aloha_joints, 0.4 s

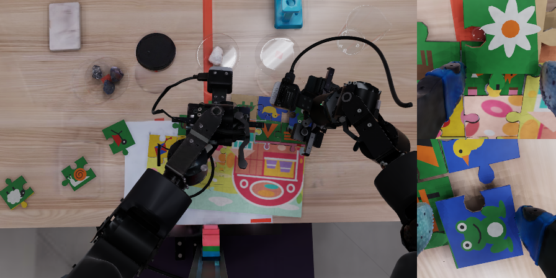R joints 36 36 -61 55 20 44 -28, 299 -175 26, 10 27 -96, 95 -32 1, 52. L joints -25 10 37 50 -17 30 62, 288 -19 25, 16 -4 -99, -9 -100 3, 46. Camera 160 3 848, 11 0 -99, -2 -100 0
[-0.432, 0.173, 0.646, 0.867, -0.299, 0.521, 1.087, 0.49, 0.630, 0.623, -1.069, 0.960, 0.353, 0.773, -0.486, 0.56]

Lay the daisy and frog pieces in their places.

[-0.498, 0.173, 0.709, 0.782, -0.370, 0.547, 1.029, 0.45, 0.681, 0.601, -1.148, 0.911, 0.370, 0.751, -0.440, 0.50]
